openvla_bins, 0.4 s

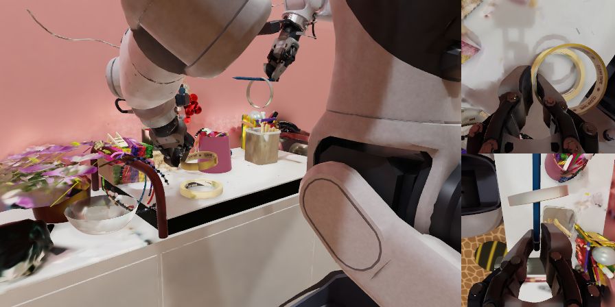R 119 -214 976, -38 92 -7, -63 -20 75, 7. L -111 12 800, 19 60 78, 97 -3 -22, 4. Camera 279, 1 -97 -24

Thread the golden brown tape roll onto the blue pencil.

128 128 128 128 128 128 0 128 116 125 137 131 117 0
